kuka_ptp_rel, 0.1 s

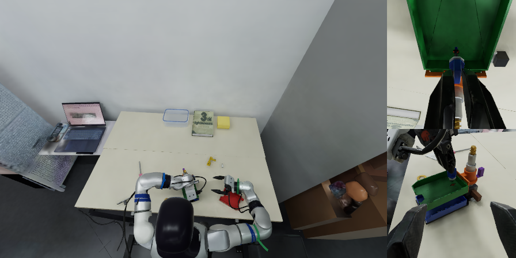R joints -29 -80 45 8 69 -23 67, 257 -150 145, 18 95 -26, 98 -19 1, 60. L joints -107 30 -96 -11 3 21 -72, 276 -3 105, 28 6 -96, -30 95 -3, 6. Camera -48 -63 1021, 62 3 -79, 2 -100 -2

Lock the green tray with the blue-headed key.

L: PTP_REL {A1 0.20, A2 -0.50, A3 -0.57, A4 0.15, A5 0.36, A6 0.43, A7 0.31}
L: GRIP(0.0)
